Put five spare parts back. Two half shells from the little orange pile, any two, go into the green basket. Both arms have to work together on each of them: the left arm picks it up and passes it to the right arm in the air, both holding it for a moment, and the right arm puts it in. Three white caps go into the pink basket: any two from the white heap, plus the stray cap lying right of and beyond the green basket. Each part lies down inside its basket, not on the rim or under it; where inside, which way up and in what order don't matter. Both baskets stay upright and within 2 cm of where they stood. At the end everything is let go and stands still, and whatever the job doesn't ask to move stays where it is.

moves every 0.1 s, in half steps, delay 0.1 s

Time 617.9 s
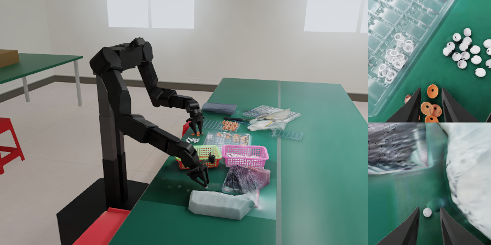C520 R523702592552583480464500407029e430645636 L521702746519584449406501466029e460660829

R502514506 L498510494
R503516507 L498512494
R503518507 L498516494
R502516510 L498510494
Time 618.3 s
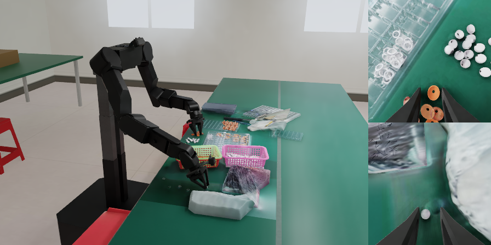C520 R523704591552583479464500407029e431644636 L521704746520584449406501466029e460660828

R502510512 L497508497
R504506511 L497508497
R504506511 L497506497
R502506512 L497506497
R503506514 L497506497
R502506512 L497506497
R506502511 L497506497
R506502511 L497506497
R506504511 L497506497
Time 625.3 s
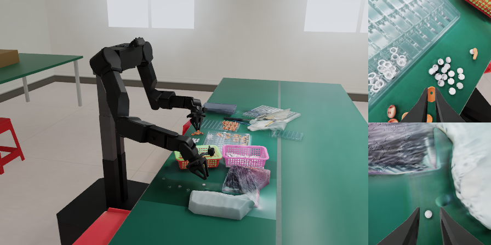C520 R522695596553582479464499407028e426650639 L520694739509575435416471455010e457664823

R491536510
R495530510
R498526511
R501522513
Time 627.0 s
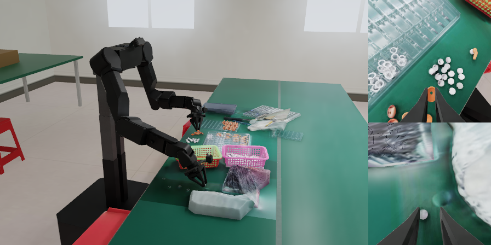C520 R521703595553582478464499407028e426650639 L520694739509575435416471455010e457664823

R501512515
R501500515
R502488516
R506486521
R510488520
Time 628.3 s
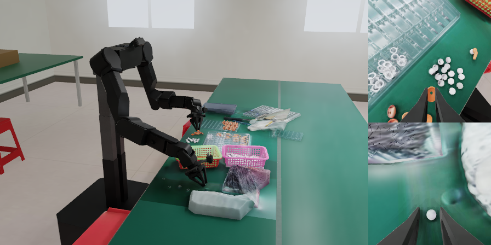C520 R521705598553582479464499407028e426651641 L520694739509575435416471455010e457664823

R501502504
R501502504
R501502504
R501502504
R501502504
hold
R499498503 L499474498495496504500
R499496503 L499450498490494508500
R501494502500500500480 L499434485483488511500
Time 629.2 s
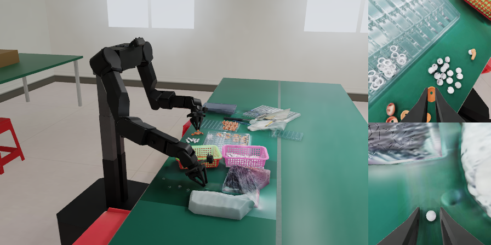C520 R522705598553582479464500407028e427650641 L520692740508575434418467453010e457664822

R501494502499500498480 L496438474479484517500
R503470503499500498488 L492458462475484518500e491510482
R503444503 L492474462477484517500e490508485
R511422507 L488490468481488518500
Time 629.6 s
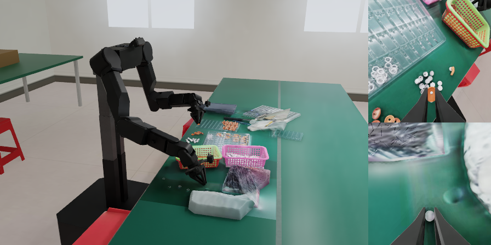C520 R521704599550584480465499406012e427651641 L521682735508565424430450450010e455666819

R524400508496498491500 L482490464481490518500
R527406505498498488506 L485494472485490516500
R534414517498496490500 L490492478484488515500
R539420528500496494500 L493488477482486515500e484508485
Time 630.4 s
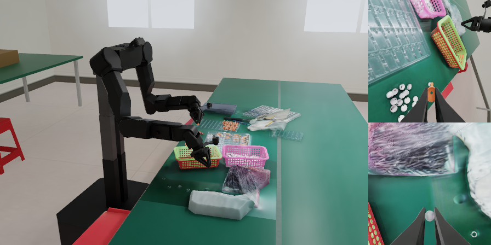C520 R528686608550585483468499405012e430651644 L519678725510548413453425454010e450670811

R555464550500492494500 L489490476484490515500
R555468548498494494500 L496488478482486515500
R551472545499494496500 L493490477483488513500
R551480551501494497500 L489492476484490515500
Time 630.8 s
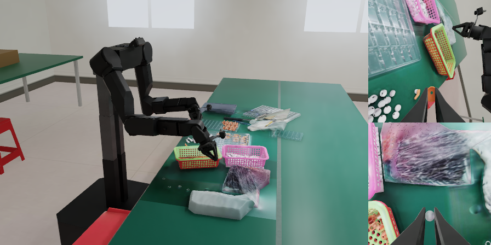C520 R537683618552584485473499404012e436650647 L518676720512539409465416459010e446672804

R551484549499494498500 L491490478483486517500
R547482544499494498500 L492490479486488514500
R551480549501494497500 L490488478486490514500
R553478548499494496500 L494488479482486515500
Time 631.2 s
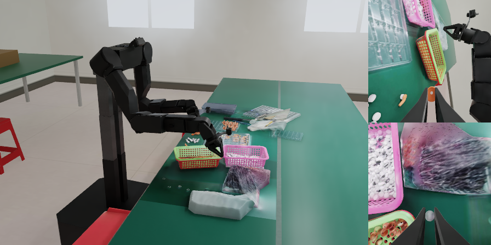C520 R544683628550585488477499403012e443649651 L517675715516531406478409466010e441674797

R549478544499494496500 L494488479483488513500
R551480549501494497500 L489494483489492511500e489500500
R552482547501496497500 L496494491492492507500e499500513
R549482544501496497500 L488498492497498503500
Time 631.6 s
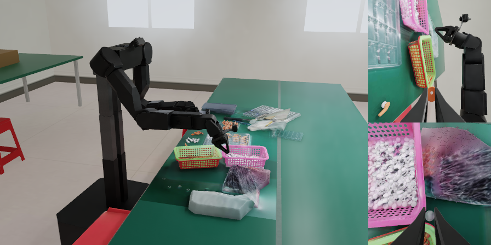C520 R553682637551586490481499402012e450646655 L518673712523522405490404475010e438674792

R549488550499494498500 L489498493
R550498547499494498500 L490500497
R542500542502494499500 L492498497e511498524
R530514527 L492498497e513498527
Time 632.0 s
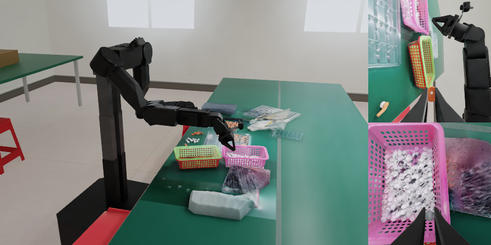C520 R561684647551586492485500401012e458641659 L517672711524521405492403477010e438674794

R521524509499498498500 L489504500506506498500
R511530507 L497500503
R510522509501498502500
R514508510
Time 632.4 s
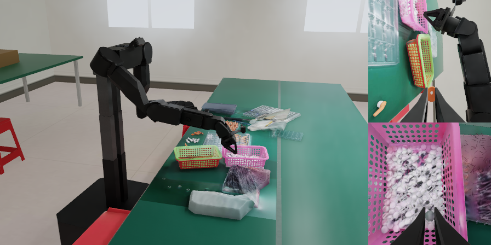C520 R564691650550586493486500401012e462637661 L516672711523521405491403476010e439674796

R516500503
R513496499 Le510498520
R508498499 Le510498520
R509500501499498496500
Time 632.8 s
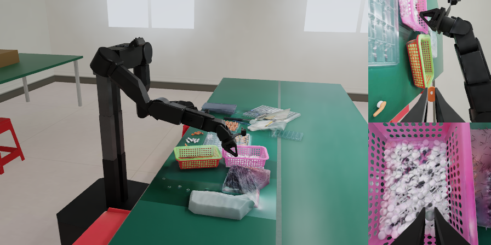C520 R564694651550586493487500401012e464635661 L516672711523522405491403476010e440674797

R511498500
R513494499 L501496497
R515486499e513480495
R513482499
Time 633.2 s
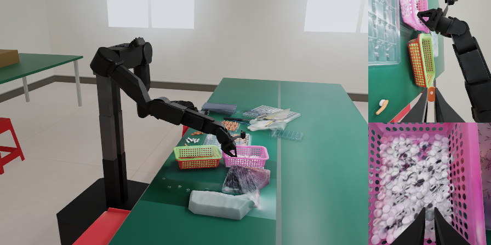C520 R564697651550586494488500401012e465634661 L516673711522523405491404475010e441674798

R513480495
R512480491
R512480491
R512480491
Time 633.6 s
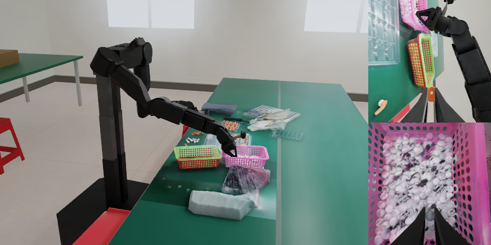C520 R564698652550587494489500401012e466632661 L516672711522522405491403475010e441674798

R510480492
R506488493
R502496495
hold
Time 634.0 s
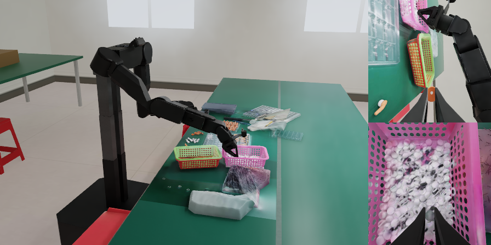C520 R565696652551586494488500401012e466632661 L516672711522522405492403476010e441674798

hold
R500498500500500500518
R500498500500500500518
R502498499500500500513
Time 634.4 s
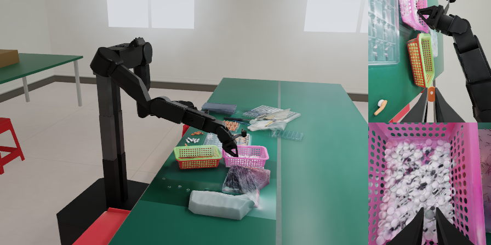C520 R566696652551586494488500401022e466632661 L516672711522522405492403476010e441674798

hold
hold
hold
hold
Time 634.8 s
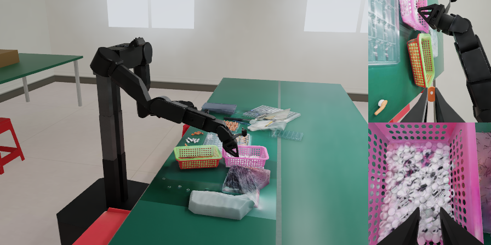C520 R566695652551586494489500401028e466632661 L516672711522522405491403475010e441674799

R496476501503492497500
R493448505505484492500
R490424502507476480500
R475424501509472477500
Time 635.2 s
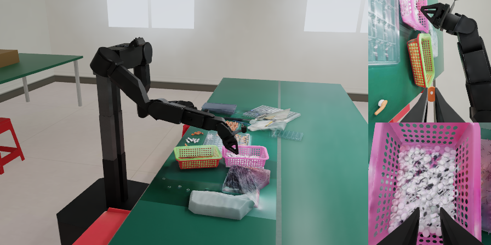C520 R565689655553585501498502400028e463636660 L516672711522522405491403475010e441674799

R461446510509472477500
R451466523509472477500
R441488535510470481500
R437500537510470481500
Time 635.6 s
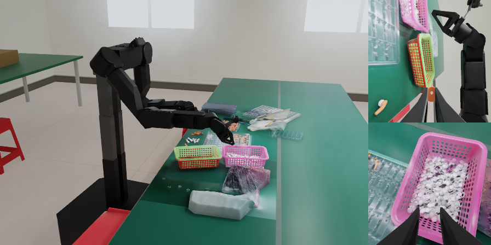C520 R558679660562576520521508403028e451645655 L516672711522522405491403475010e441674799

R437500532508470482500
R437498532508470482500
R437498532510472481500
R434502536511470483500
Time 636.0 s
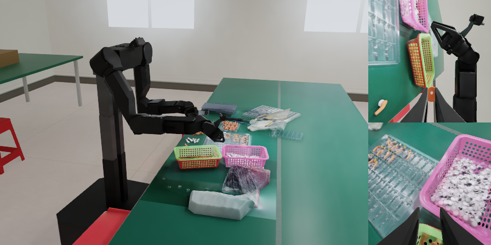C520 R547679670564566540544511411028e440652653 L516672711522522405491403475010e441674799

R433506536510470486500
R434506536507470485500
R434504540507468485500
R433506543510468486500
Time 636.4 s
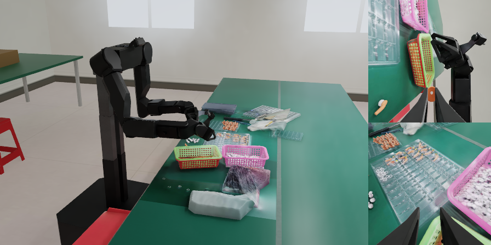C520 R535678678561554558564510424028e432655651 L516672711522522405491403475010e441674799

R435508542509468484500
R432510541508468486500
R432512541506468487500
R432508541507468485500
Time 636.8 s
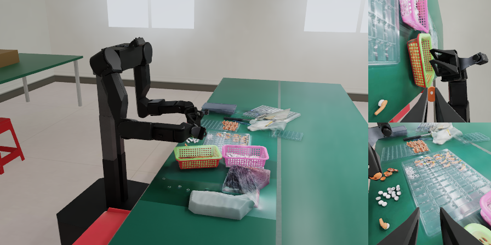C520 R524677688551542575581506442028e427656649 L516672711522522405491403475010e441674799

R437506548508470486500
R443504547507472489500
R462502534505482492500e490486474
R483498534502490495500e499484475
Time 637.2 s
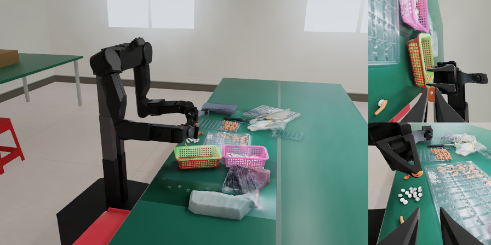C520 R514677697539532586591500459028e425657649 L516672711522522405491403475010e441674799

R486502531496490500500
R500488534
R504484533500496496500
R501486532503496497500e510490492
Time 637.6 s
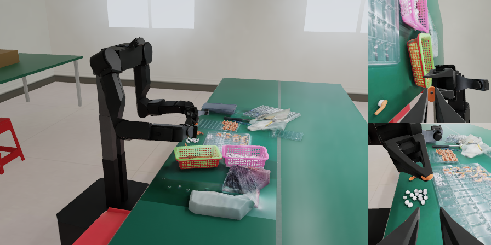C520 R512678701536533587593499462028e425655646 L516672711522522405491403475010e441674799

R501488532e511488489
R498492522
R502494506
R503494507
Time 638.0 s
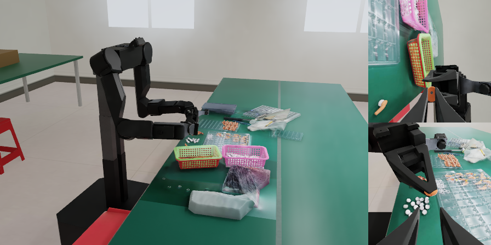C520 R513676707535531588593499464028e427655646 L516672711522522405491403475010e441674799

R503492514
R503490520
R502490516e507494497
R500488517e507494495
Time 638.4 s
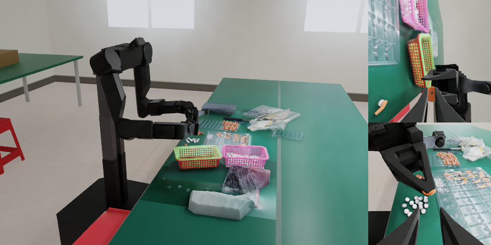C520 R514677707536533587593499462028e427654646 L516672711522522405491403475010e441674799

R497492510
R500494504
R499496503
R499496503
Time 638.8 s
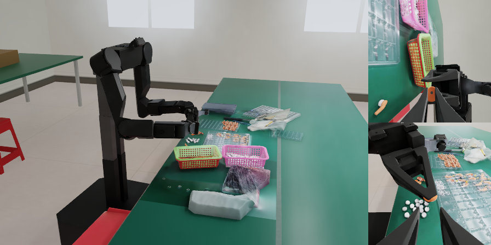C520 R514676709535532588593499464028e428654646 L516672711522522405491403475010e441674799

R499496503
R498496501
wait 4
R504494505
R509488514
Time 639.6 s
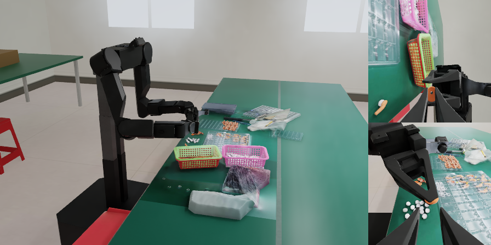C520 R514675709535531588593499464028e428654646 L516672711522522405491403475010e441674799

R509490512
R504492511
R500498511
R500498511
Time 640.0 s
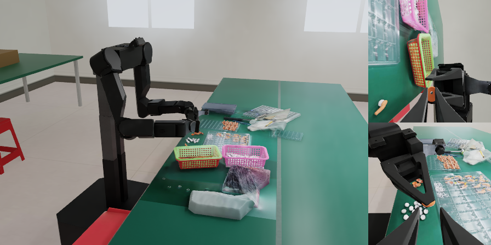C520 R515674709535532588593498463028e429653646 L516672711522522405491403475010e441674799

R500498511
R500498511
R500498511
R500498511
R500500506
hold
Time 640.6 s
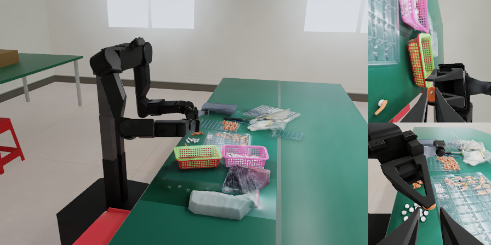C520 R515674710535532588593498464028e429654646 L516672711522522405491403475010e441674799

hold
hold
R500502500500500500479
R500502500500500500479
R500502500500500500488
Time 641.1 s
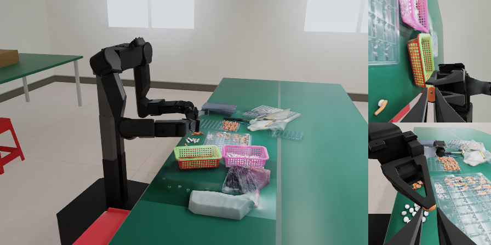C520 R515674710535531588593498464015e429654646 L516672711523522405491403475010e441674799

hold
hold
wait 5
L500500500500500500520
L500500500499500498520
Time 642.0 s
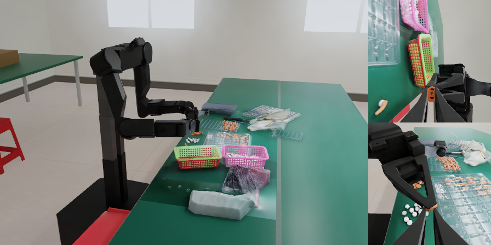C520 R515674711535532588593498464010e429654646 L516672711523522405492403475012e441674799

L500502500500500500514
hold
hold
hold
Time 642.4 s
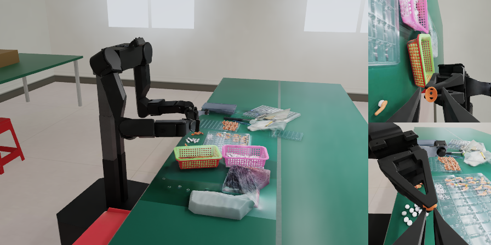C520 R515674711535532588593498464010e429654646 L516672711523522405491403475028e441674799

hold
R492506473498502501500 L507498525504498499500
R487512449497502503500 L515494550507498497500
R490518423483510513500 L511498558522496491500
R499520402473520519500 L506510555534494489500
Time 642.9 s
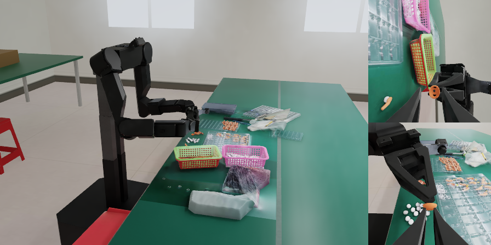C520 R514674708534533588593499464010e428653645 L517673715523527406491405471028e442673802

R503512407473522519500 L492512540536496486500
R504502419473520519500 L484512532536498486500
R507498422470518518500 L482512531536498488500
R506498425472516517500 L484512532536498488500
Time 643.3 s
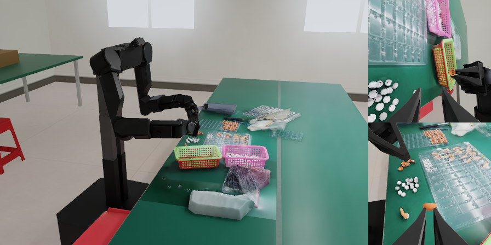C520 R515678692540554574586506449010e424649638 L518677725530549418486417446028e444671809

R505500423472518517500 L484512530536500488500
R503502424472518517500 L484514530536500488500
R503500424473516519500 L485514529534500489500
R505500423471518520500 L485514529534498489500
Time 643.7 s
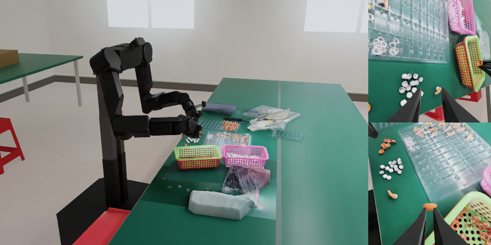C520 R516680678540572557577507437010e424645633 L517680733537566435482436425028e447669815

R506500421470518518500 L487514528536498488500
R502504422473518519500 L486512525535500491500
R504522426473518519500 L488514526535500491500
R505540430471520520500 L495510526536500486500
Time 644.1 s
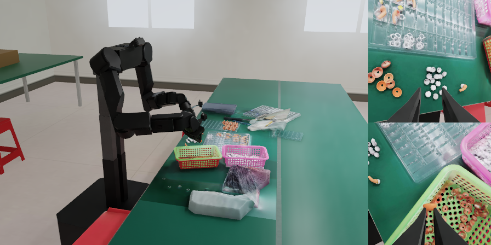C520 R518681666535586538568504427010e426641631 L514686741543579457482461410028e450668818

R500564442476518520500 L496508523532500488500
R495572465483512517500 L494512519529500491500e513498499
R498564484488510513500 L497512516523500493500e509498496
R502548495493506509500 L497524514520498497500
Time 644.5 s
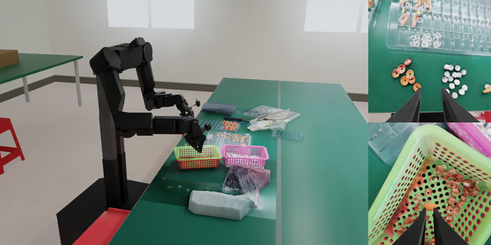C520 R518691655528594519559499419010e429640631 L513686746550583475481483403028e453667819

R501536497496504506500 L498536518524498495500
R500532494496504506500 L498540518521498499500
R499522496497502503500 L499532513516498498500
R499514498 L500528511510500498500
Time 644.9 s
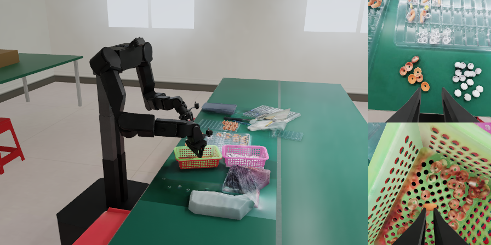C520 R519698655526595515556498417010e431641633 L513691749554583486482495402028e454667819

R498506501 L498528505
R497506499 L498528505
R498504501 L498528505
R498504501 L494530507505498502500
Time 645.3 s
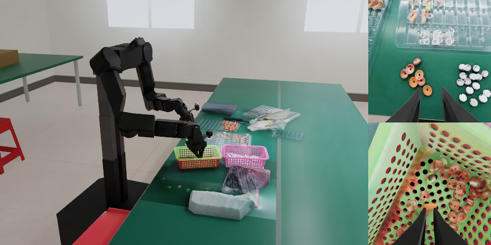C520 R519698654526596515556498417010e431641633 L514693749555582487481498402028e454667819

R498504501 L494530507504498505500
R498504501 L493526505
L493518505
L493512505
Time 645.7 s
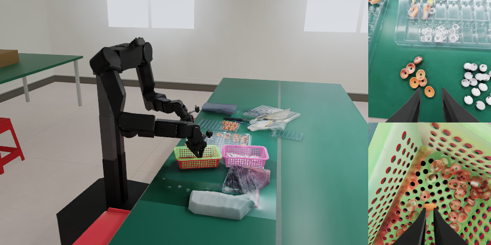C520 R519699654525596515556498417010e431641633 L514696749555583489482499402028e453667819

L493512505
L495512504
L494510502
L497508503
L498504501
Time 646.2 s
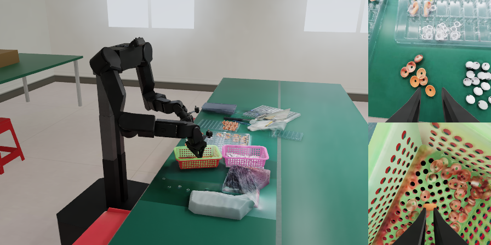C520 R518699654525596515556498417010e431641633 L514697750554583490482499402028e453667819

hold
hold
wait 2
R500500500500500500520 L501516497
R500500500500500500520 L500532496
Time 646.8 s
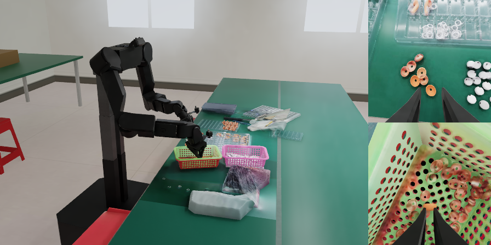C520 R518699654525596515556498417012e431641633 L514698750554583489482499402028e452667819

R500476506503498497514 L497540499
R498452511506494493500 L499536503
R499436513508492488500 L504518505
R500434504505494485500 L504506505
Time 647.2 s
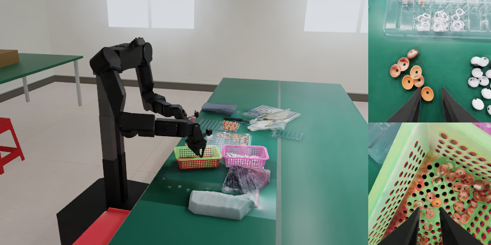C520 R519695658526595519558500419028e431641633 L513704749554584489481500402028e451667818

R494448489503496490500 L505498502
R490460491502498493500 L503498501
R492468490502498495500
R493470492502498495500 L503498501
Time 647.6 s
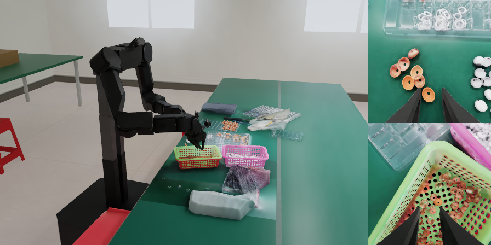C520 R519687660530593522562499421028e429640631 L513705749554584490481500402028e451668818

R492476486500500496500
R495476487e487482477
R493476488502500495500e489480476
R492480484
